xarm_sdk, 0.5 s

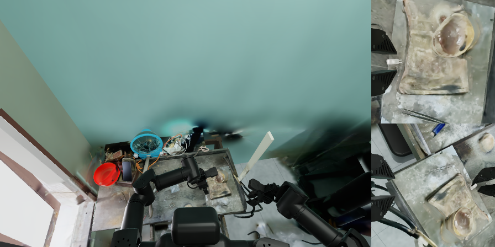R 300 -354 138, 15 31 -94, 91 -42 1, 29. L 408 -108 48, 6 -22 -97, -97 -24 0, 28. Camera -73 12 1274, 66 0 -75, -3 -100 -2
right.set_servo_cartesian([300.3, -353.8, 137.5, 179.5, -19.9, 65.4])
right.set_gripper_position(228)
left.set_servo_cartesian([407.5, -107.9, 48.1, -180.0, -13.0, -76.0])
left.set_gripper_position(221)

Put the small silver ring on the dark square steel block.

right.set_servo_cartesian([300.5, -353.5, 137.6, 179.5, -19.9, 65.4])
right.set_gripper_position(235)
left.set_servo_cartesian([407.9, -108.1, 37.1, -180.0, -12.8, -75.9])
